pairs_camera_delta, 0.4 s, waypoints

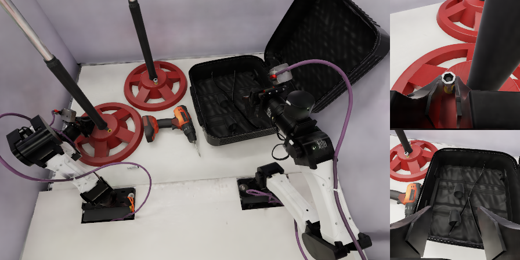R 190 -110 675, -34 -70 63, 94 -31 15, 67. L -447 -51 932, 42 -77 48, 91 35 -22, 18. Camera 870, -2 -49 -87

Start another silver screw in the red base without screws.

R: position x=+0 y=+0 z=+0 grip=+1 | L: position x=+2 y=-1 z=+1 rotation rx=-0.2 ry=+0.8 rz=+0.2 grip=-18
